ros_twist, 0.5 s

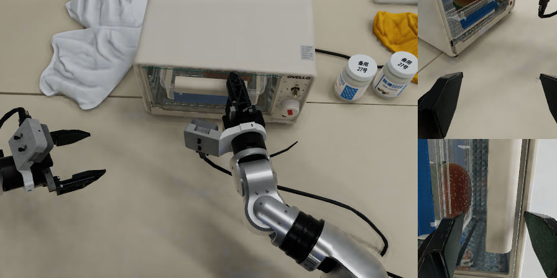R 443 -43 141, 97 21 -12, 11 2 99, 54. L 331 182 115, 45 -81 -38, -87 -49 2, 70. Camera 92 -13 654, 45 1 -89, 3 -100 0

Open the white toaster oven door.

right_twist: {linear: {x: 0.000, y: 0.002, z: 0.001}, angular: {x: 0.00, y: 0.00, z: 0.00}}
right_gripper: {position: 0.053}
left_twist: {linear: {x: 0.000, y: 0.000, z: 0.000}, angular: {x: 0.00, y: 0.00, z: 0.00}}
left_gripper: {position: 0.070}
